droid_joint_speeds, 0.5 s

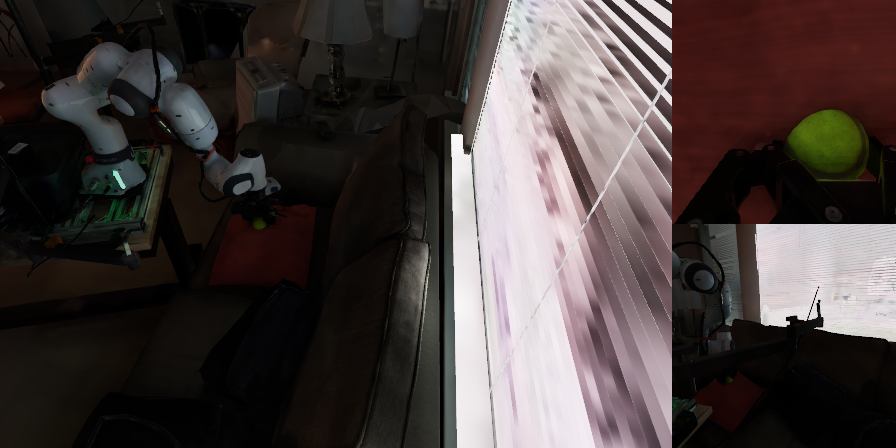R joints -45 58 19 -118 -68 163 -37, 459 -140 134, -2 0 -100, -93 37 2, 63. Camera 549 -1315 1218, 13 72 -68, 98 -17 0

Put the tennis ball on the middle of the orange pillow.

[-0.02, 0.01, 0.02, 0.00, 0.01, 0.00, -0.04, 0.74]
